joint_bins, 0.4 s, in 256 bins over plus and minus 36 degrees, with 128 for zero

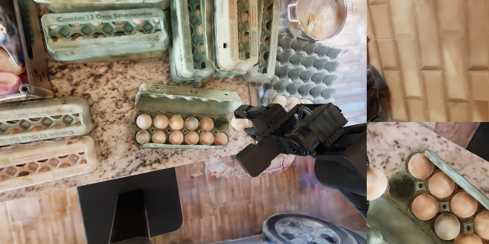R joints 92 -70 -79 -141 11 2 76, 236 -383 129, 0 0 -100, 87 50 0, 40. L joints -3 11 29 -147 -4 70 -52, 488 322 287, 92 -30 -25, -31 -95 -1, 95. Camera 307 -89 694, -7 -22 -97, -14 -96 23

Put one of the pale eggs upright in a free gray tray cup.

124 157 111 194 99 119 125 89 128 128 128 128 128 128 128 255
